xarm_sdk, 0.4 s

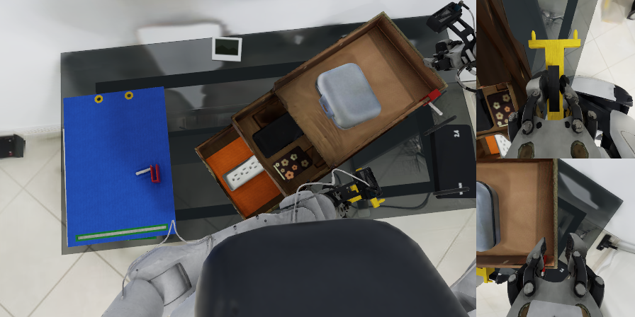R 570 -511 191, 41 23 -88, 48 -88 0, 39. L 249 -250 111, 19 -59 -79, -96 -29 -2, 17. Camera 185 28 1056, 20 -2 -98, -11 -99 0
right.set_servo_cartesian([569.7, -511.1, 191.2, -179.7, -28.2, 28.4])
right.set_gripper_position(275)
left.set_servo_cartesian([248.6, -249.7, 110.9, -178.6, -38.0, -74.3])
left.set_gripper_position(123)

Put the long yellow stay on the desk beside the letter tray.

right.set_servo_cartesian([569.9, -510.9, 191.4, -179.6, -28.3, 28.3])
right.set_gripper_position(286)
left.set_servo_cartesian([246.5, -252.3, 103.1, -179.6, -38.4, -73.5])
left.set_gripper_position(0)
